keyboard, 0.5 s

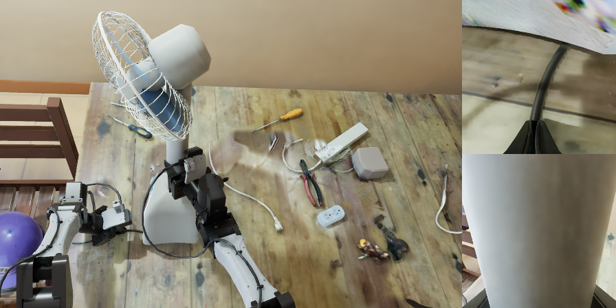R -26 859 565, -52 14 85, 86 6 51, 54. L -179 1138 487, 64 74 21, 29 2 -96, 5. Camera 1152, 11 81 57, 99 -13 0

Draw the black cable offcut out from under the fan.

R> x14 L> d7 r18 s43 i1 e1 x3
